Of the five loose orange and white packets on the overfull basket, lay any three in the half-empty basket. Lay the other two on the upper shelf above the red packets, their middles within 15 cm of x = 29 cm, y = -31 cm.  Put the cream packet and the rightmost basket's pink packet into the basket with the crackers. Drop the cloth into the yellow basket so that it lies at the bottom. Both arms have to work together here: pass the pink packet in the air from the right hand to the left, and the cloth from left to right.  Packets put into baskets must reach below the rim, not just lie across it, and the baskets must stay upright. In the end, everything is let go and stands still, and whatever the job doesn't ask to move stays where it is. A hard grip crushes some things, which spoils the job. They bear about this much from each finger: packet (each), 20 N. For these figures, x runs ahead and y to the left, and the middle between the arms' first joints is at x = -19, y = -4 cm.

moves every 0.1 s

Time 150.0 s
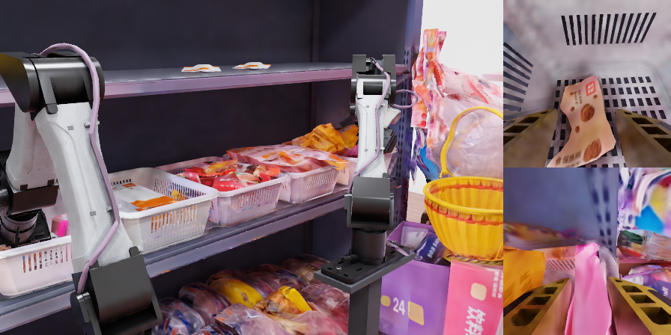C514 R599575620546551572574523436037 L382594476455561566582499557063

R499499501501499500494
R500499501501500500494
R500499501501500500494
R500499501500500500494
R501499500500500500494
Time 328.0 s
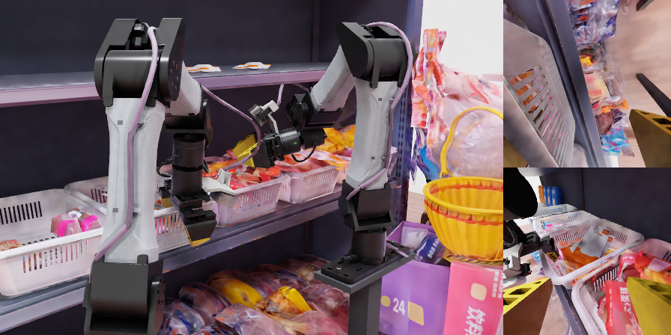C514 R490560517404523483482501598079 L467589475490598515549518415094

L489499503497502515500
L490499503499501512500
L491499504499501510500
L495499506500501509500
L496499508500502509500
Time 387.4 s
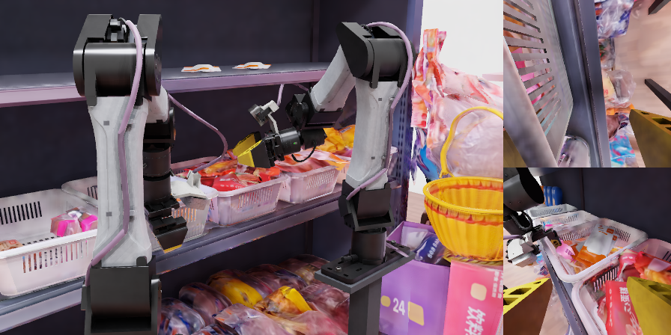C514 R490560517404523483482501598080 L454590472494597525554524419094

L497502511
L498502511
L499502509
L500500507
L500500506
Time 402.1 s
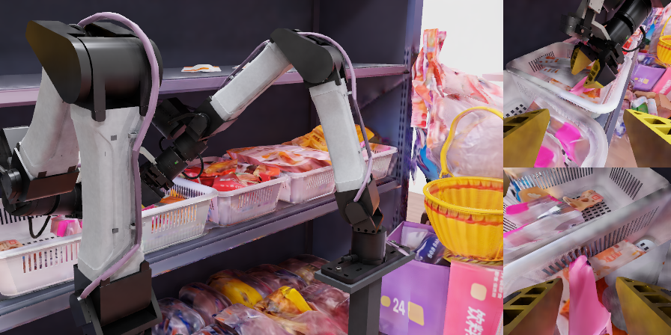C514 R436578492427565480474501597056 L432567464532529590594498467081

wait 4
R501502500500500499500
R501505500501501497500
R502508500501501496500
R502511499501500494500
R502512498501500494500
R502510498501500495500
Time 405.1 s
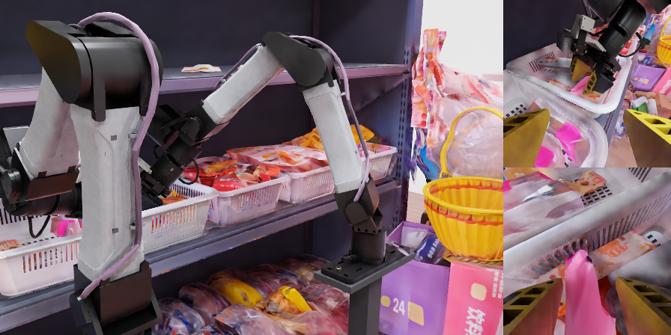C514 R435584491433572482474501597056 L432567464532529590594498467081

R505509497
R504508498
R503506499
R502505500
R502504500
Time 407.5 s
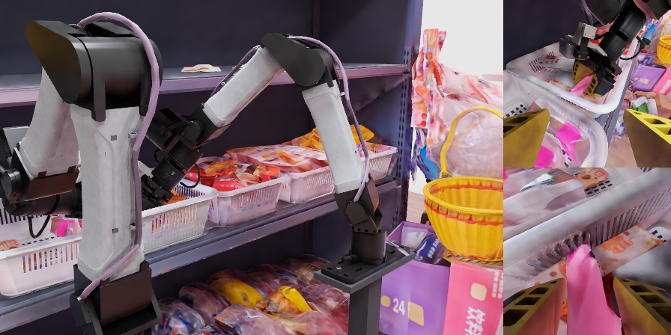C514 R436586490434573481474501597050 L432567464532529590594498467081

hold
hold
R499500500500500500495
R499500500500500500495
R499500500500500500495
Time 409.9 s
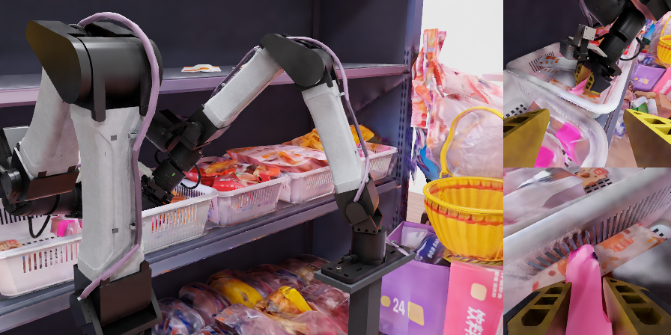C514 R436587490434572481475502597029 L432567464532529590594498467081

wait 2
R499496500
R498494500500500501500
R498490500500500503500
R496487501500500504500
R496484501500500505500
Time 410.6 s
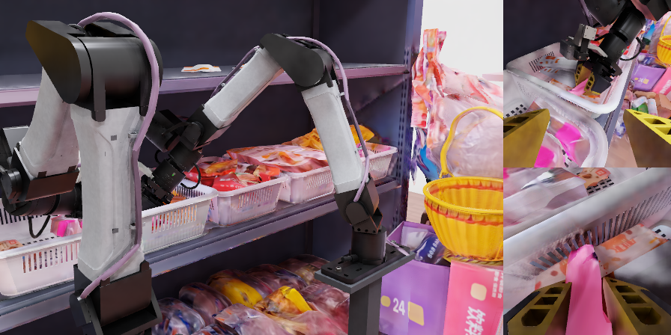C514 R436587490434572480474503596029 L432567464532529590594498467081

R496481502500501506500
R496482503500501506500
R496482503501501506500
R496483503501501506500
R496483503502501506500
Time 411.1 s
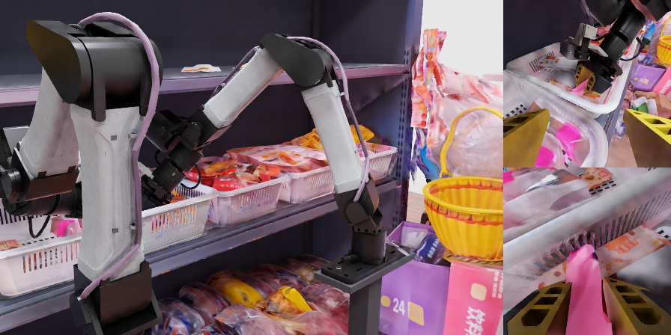C514 R436587489433571478473504596029 L432567464532529590594498467081

R496483503502501506500
R496483503502501505500
R496483503502501505500
R496484503502501505500
R496487503502501504500
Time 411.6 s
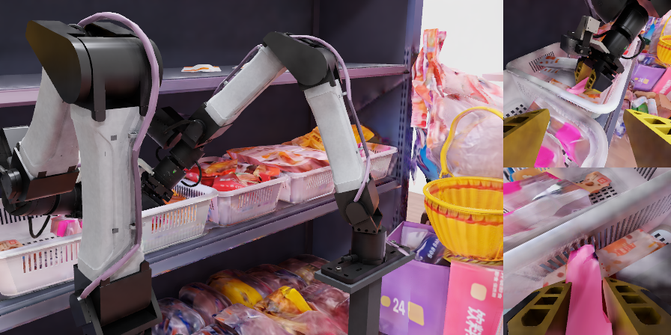C514 R436584489432570479473503596029 L432567464532529590594498467081

R496491503502501503500
R497496503
R498499502
R498499502
R499500502
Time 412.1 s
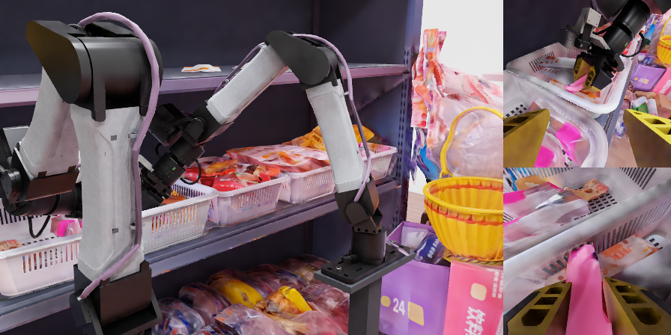C514 R436582489430568479474502596029 L432567464532529590594498467081

R499500502
hold
hold
hold
R496492501499500505500 L499496500501498495495
R492484500498500510500 L497492499502496490495
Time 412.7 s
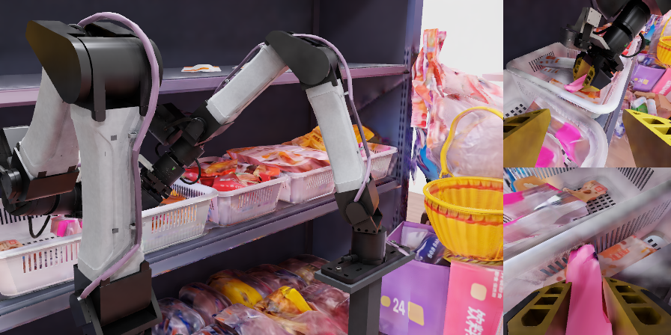C514 R435582490429567480474501597029 L432566464532528591595496468078

R490476499496500515500 L495487496503493483495
R490471497493500517500 L494485491504490478495
R490468496487502519500 L494484486505489472495
R490467496482505519500 L494482485505488468495
R491468496476507520500 L494482484505487466495
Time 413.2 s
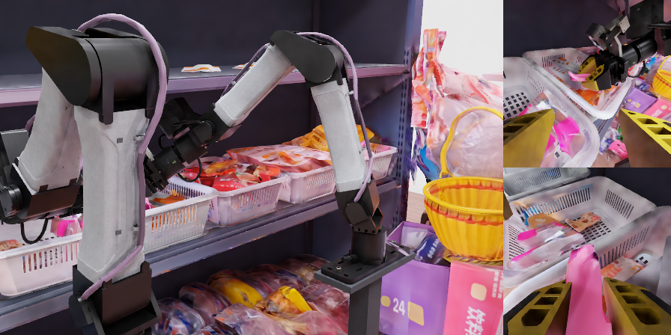C514 R432574490417551478479507598029 L428562460523517596594469483069

R492467496473508520500 L494481484505487465495
R492468496471509520500 L493484486504489463495
R493467497470509519500 L491487489503490461500
R490470495466509515500 L490491491502492458500
R488474493462508512500 L489496493501493455500
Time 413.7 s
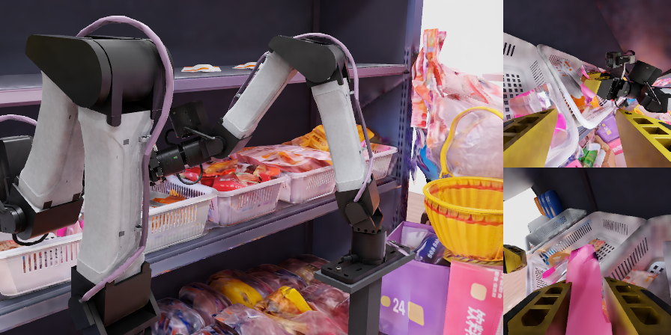C514 R429564490406526478489539592029 L424557456513506599571430495064

R485479491458508509500 L488500493500493453500
R484488490455507506500 L488501493500493452500
R483495488453507503500 L488501493500492453500
R483496491452508503500 L487502493500492454500
R477498491452510501500 L489503493500493461500
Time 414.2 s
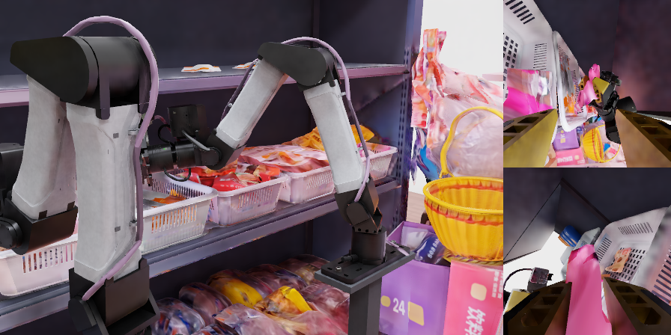C514 R423557485403507479493580560029 L419557454506501600523403500064

R472500490453510500500 L489504494500493467500
R463503484455509498500 L493504495500494477500
R457503481458509497500 L495504496500496484500
R459504481465507497500 L497505496499497491500
R463506483470506497500 L498505497499497495500
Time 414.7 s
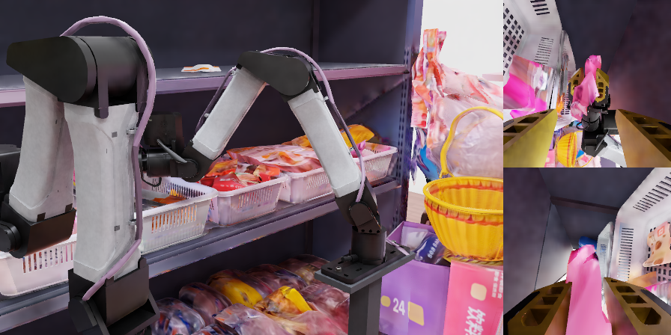C514 R410555475401500483498599515029 L417557453502500600500400500064

R473509490479505496500 L499505498500498497500
R479512494486503496500 L500505498500498498500
R487514498492503496500 L500505498
R491515501496502497500 L500505498
R494517501498502496500 L499503499
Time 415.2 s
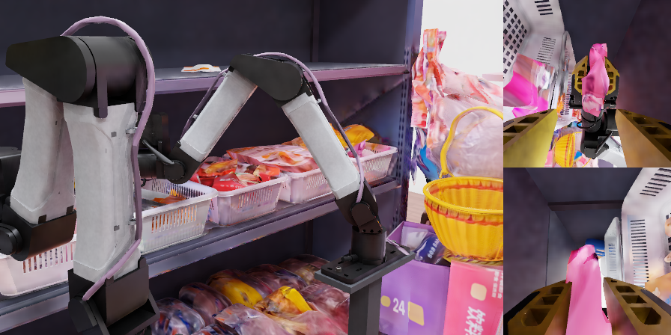C514 R405554473401499486499600500029 L417558452500501600498400501064

R495516500499501497500
R495515500499501497500
R495515500
R496513500
R497508500
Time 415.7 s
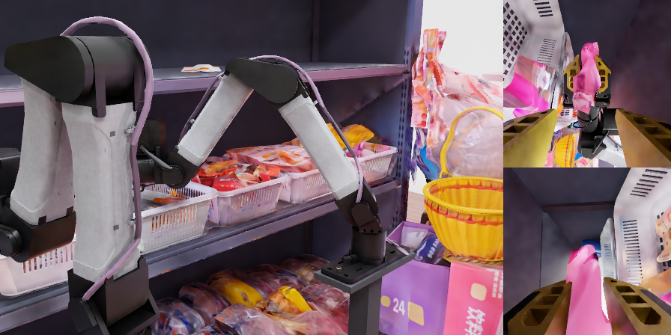C514 R404558473401502486502600499029 L417558452500500600498400500064

R499501499
R499497500
R500498500
hold
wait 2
L499501506499499499495
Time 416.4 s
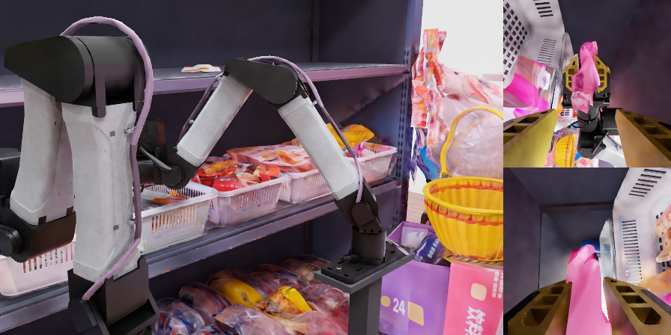C514 R403559473401502487502600499029 L416558452500500600498400500063

L497501511499498499495
L497501518
L497500524
L497498520
L496497518
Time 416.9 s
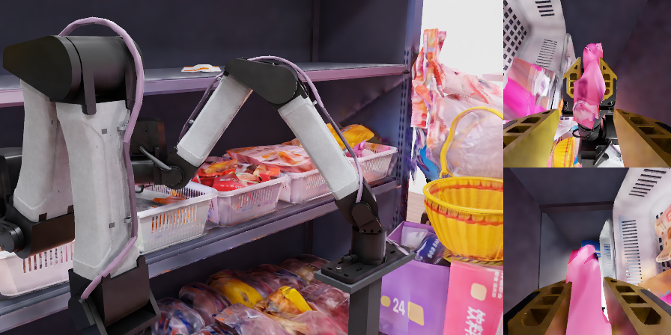C514 R403559473401502487502600499029 L416559458498502600497400502059

L497497516
L498496517
L498495515
L499496514500501501500
L500497513
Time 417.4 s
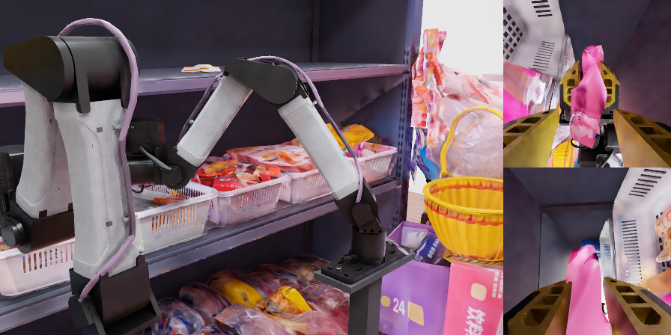C514 R403559473401502487502600499029 L416559462498502600497400501059

L501497514
L502497514500502500500
L501497511
L500497508
L500497505500501501495
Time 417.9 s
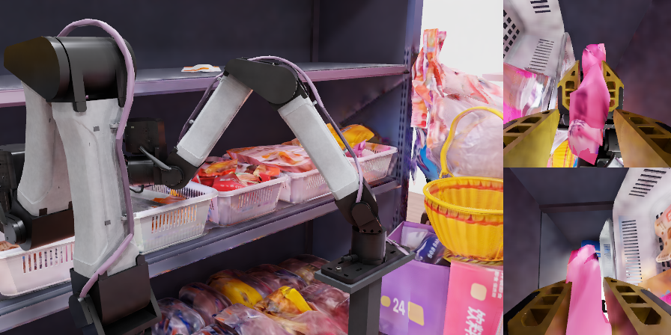C514 R403559473401502487502600499029 L416559464499502600497400502058

L500496505500501501495
L500496505500501501495
L500496505500501501495
L500497504500501501495
L501498503500501501495
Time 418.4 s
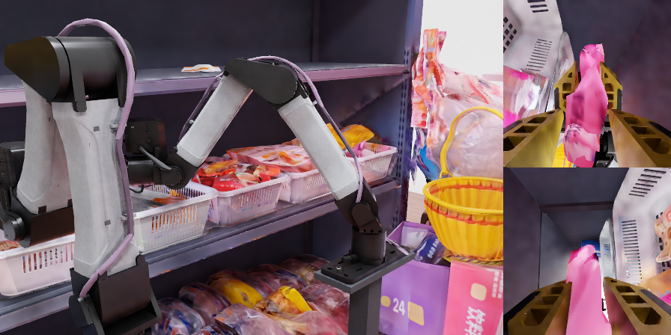C514 R403559473401502487502600499029 L416558465499502600497400502050

L501499501500500500495
L501499501500500500495
L500499500500500500495
L500499500500500501495
L500498500500500501495
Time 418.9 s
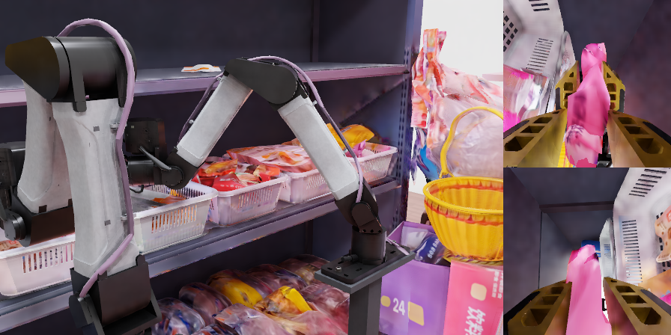C514 R403558473401502487502600499029 L416559466500503600497400503041

L500498500501500501495
L500498499501500500495
L500499499500500500495
L500499499500500500495
L500499499500500500495
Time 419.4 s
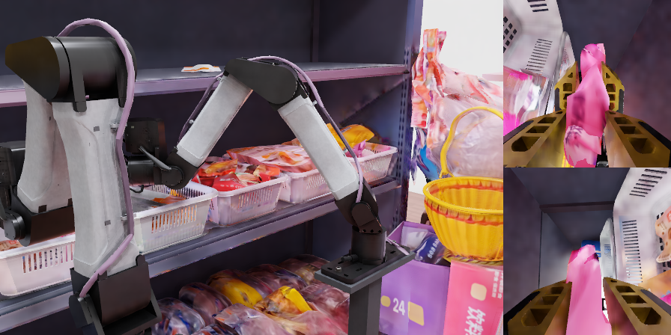C514 R403558473401501487501600499029 L416559466500502600497400502035

L500499499500500500495
L500499499500500500495
L500499499500500500495
L500499500501500500507
hold
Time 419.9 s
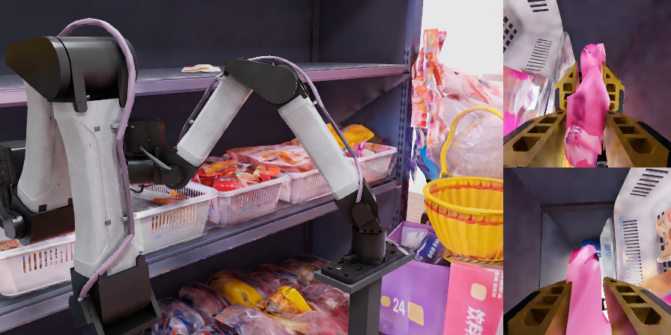C514 R403558473401501486501600499029 L416558466499503600497400503034

hold
hold
R500501500500500500529
R500501500500500500529
R501501500500500499517
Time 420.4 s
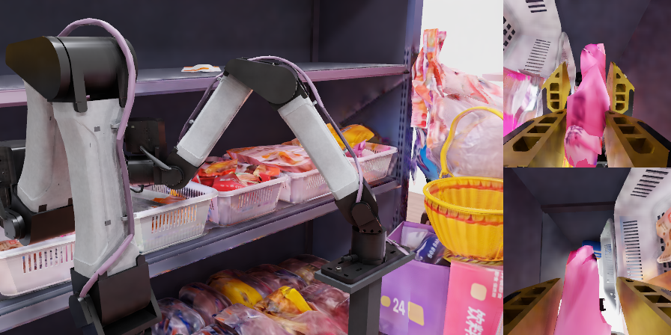C514 R403558473401501487501600499057 L416558466499502600498400501034

hold
R501500500 L500503500
L500504500
R507498501500500500500 L500503499
R513497502501499501500
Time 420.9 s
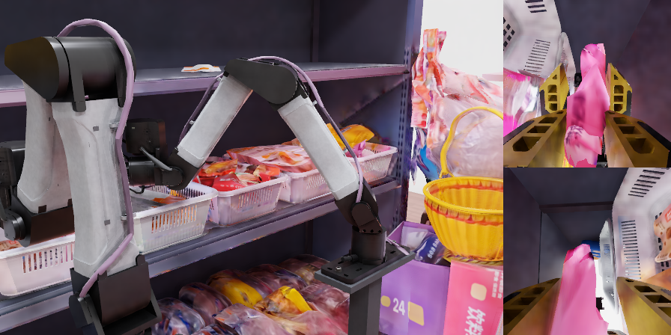C514 R404560473401502487503600499057 L416558466499501600497400501034

R523494505
R529484507503499504500
R536482508506500504500 L497502499498498505500
R538479508510500505500 L493504498496496510500
R548477507516501506500 L488506496494492520500
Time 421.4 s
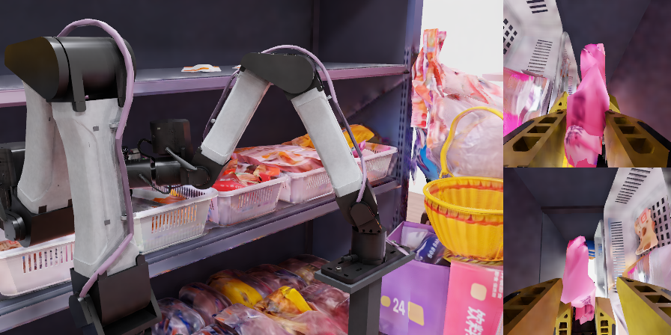C514 R418560476401505488504600504057 L416559466499503600502400503034

R557476506520501506500 L484505495492489527500
R565480507525502504500 L477502492491486538500
R567484507529502502500 L472503489489483544500
R569489506534503498500 L469508487484482548500
R570496505538503494500 L469513486480482549500
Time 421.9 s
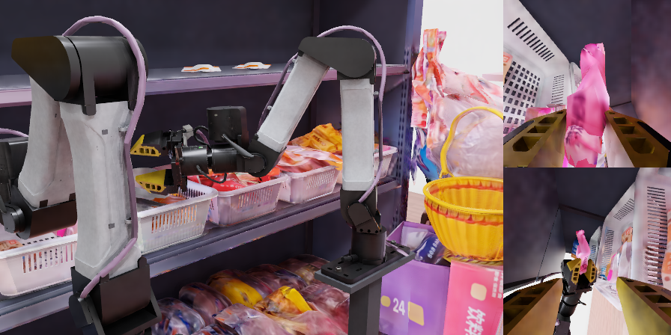C514 R446554479400505494503594535057 L408560463480508598545412517034

R567503503540504490500 L470520489473485547500
R564509503540505487500 L471525491466488545500
R559513502537505486500 L471525495463489544500
R556516504534506485500 L470518497462490544500
R548515505529506487500 L475522502461494538500
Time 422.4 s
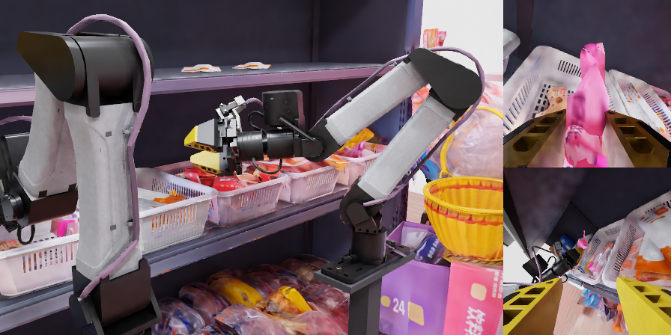C514 R471548479400507504508567574057 L398567461458527587576458550034

R541515504524506488500 L477530503460496530500
R529513504517505491500 L479541507460500516500
R520509504511504493500 L481552510459502504500
R510510504505503494500 L486549509465503497500
R504513503501502494500 L492544507470503494500
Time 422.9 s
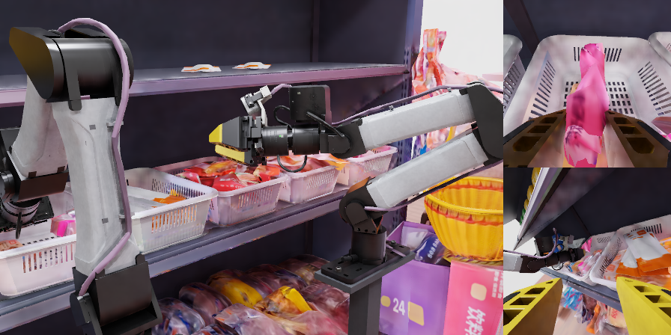C514 R481545480401506510512550586057 L389580467453552571581494558034

R502512502499501495500 L498539502475502491500
R502509502499501496500 L500534501479501490500
R501508502499501497500 L500525502484501491500
R501507502499501497500 L499519504488501493500
R501506501 L501512502491501496500
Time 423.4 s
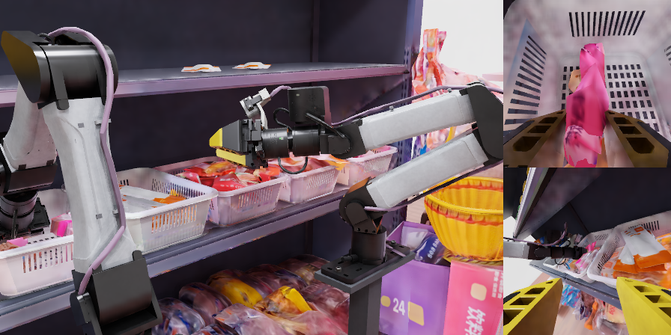C514 R481547480401509510513550586057 L386589469459569560581498558034

R501504501 L503508501494501497500
R500502501 L505505499495501498500
L504503500496501499500
L503502501497501499500
L502501501497501499500
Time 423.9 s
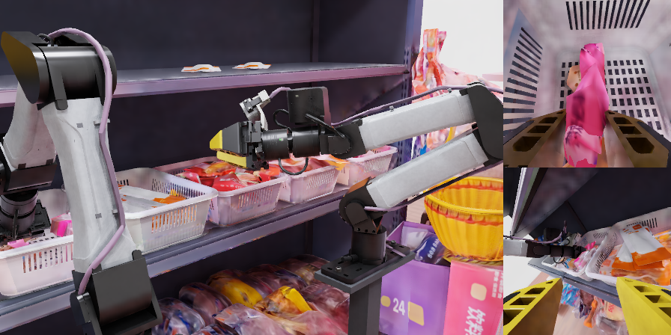C514 R482548480401510511515550585057 L387590469460571558581498558034

L502501501
L501502500
L502503499
L501503499
hold
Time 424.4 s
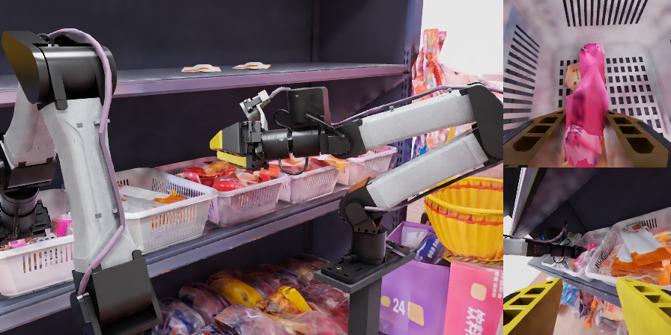C514 R482548480401510511515550585057 L388591469461573557582499558034

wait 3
L499500501
L499501501501500501500
L499503501
L499505501
L499504501501500501519
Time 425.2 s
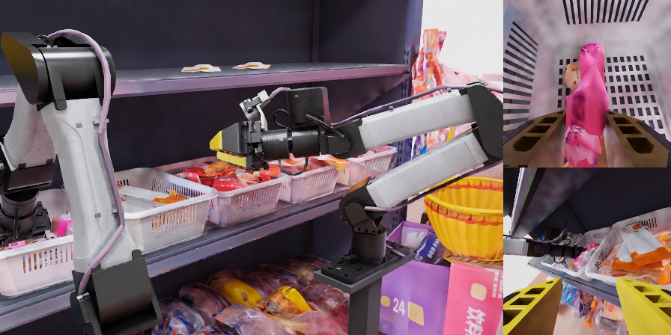C514 R482548480401511511515550585057 L387592469461573556582499558037

L500503500501500501519
L500501499501500501511
L501502499
L501502498
L502503498
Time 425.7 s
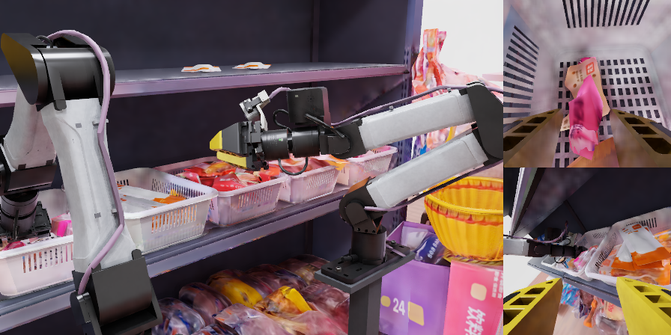C514 R482548480401511511515550585057 L387591469461572557582499558052

L502504497
L502503497
L501502498
hold
hold
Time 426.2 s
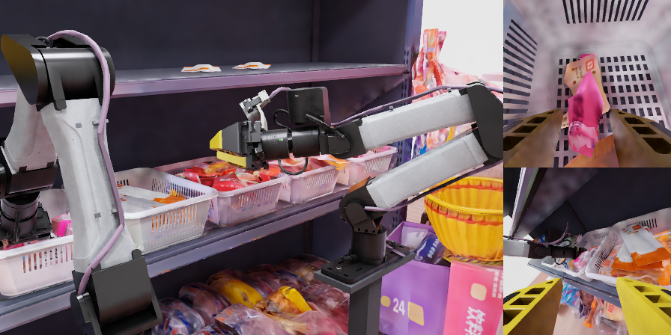C514 R482548480401510511515550585057 L387592469461572557582499558052

hold
L499490502503500502500
L497480504507500505500
L496465505513500509500
L495448507518500512500
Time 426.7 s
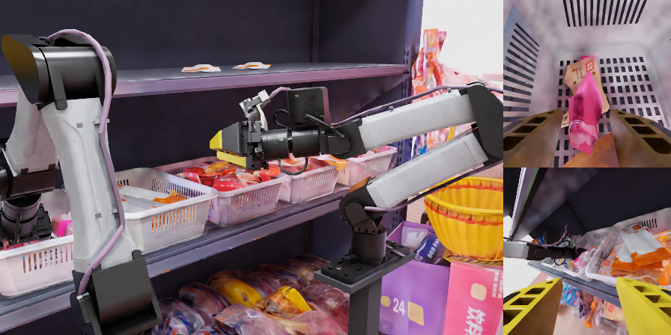C514 R482548480401510511515550585057 L388590468458568560582500558052

L496434505523500516500
L498428503527500518500
L510436489528501518500
L519444478529501517500
L532460464521501512500
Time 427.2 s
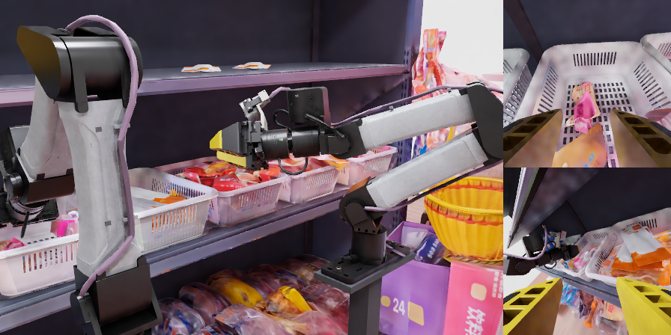C514 R482548480401510511515550585057 L394574463448543574582501557052

L538468456515500507500
L541475452508500502500
L541485452502500498500
L539496454497500494525
L539508455492500490525
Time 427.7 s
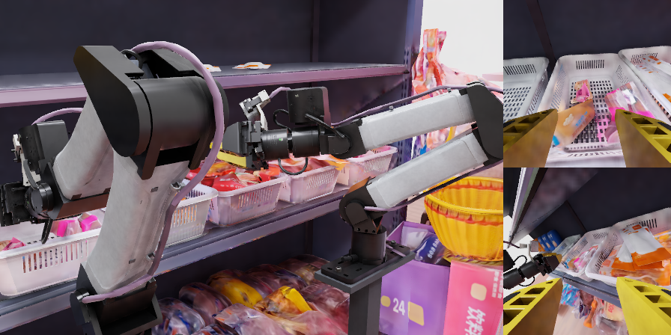C514 R482548480401510511515550585057 L410563445445530578582501557069

L536513459489500488513
L534515462487500487500
L529513467487500488500
L525506472489500490500
L517495481493500494500
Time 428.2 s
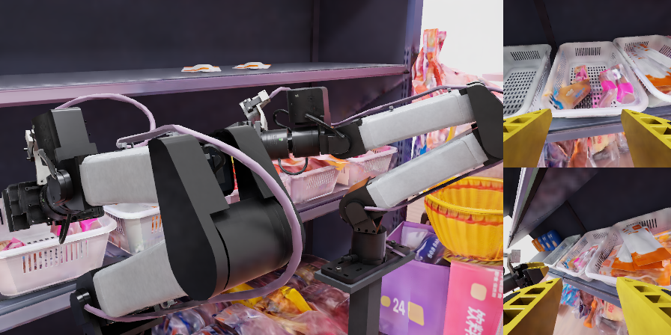C514 R482548480401510511515550585057 L421561433447539576582500557076

L511487487497500497500
L506490492
L504493495
L502494496
L501492497
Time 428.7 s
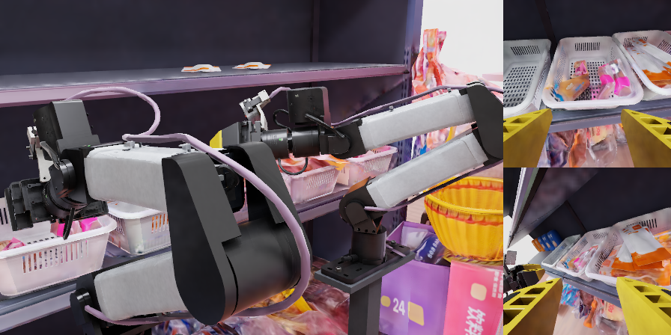C514 R482548480401510511515550585057 L423561430448542574582500557076

L501490498
L501489499
L500490499
L500494499
hold
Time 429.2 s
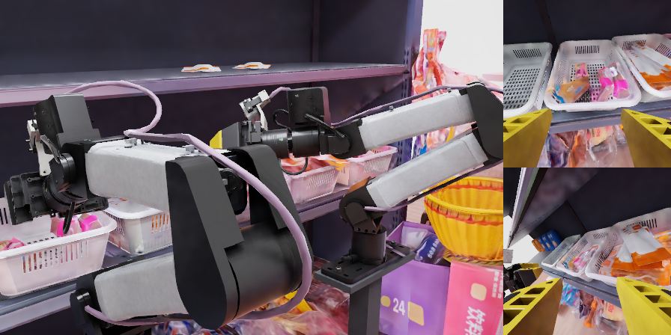C514 R482548480401510511515550585057 L423558430448541575582500557076

hold
hold
hold
hold
hold
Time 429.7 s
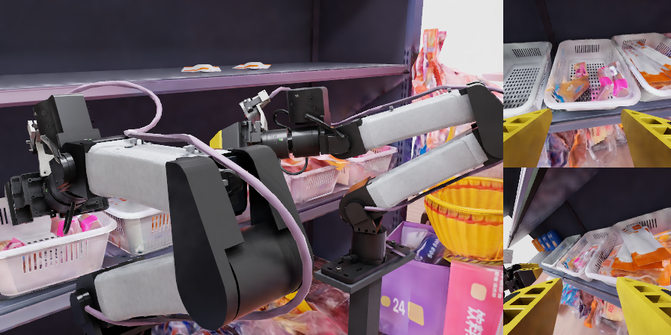C514 R482548480401510511515550585057 L423558430448542575582500557076

hold
hold
hold
hold
hold
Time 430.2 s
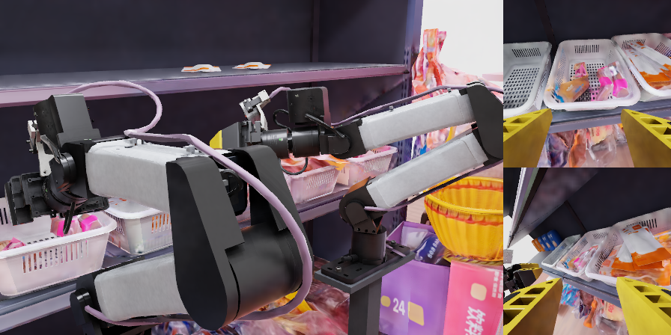C514 R482548480401510511515550585057 L423558430448541575582500557076

hold
hold
hold
hold
hold
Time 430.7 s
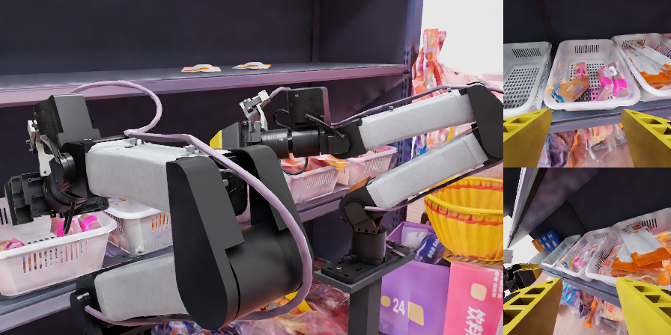C514 R482548480401510511515550585057 L423558430448541575582500557076

done
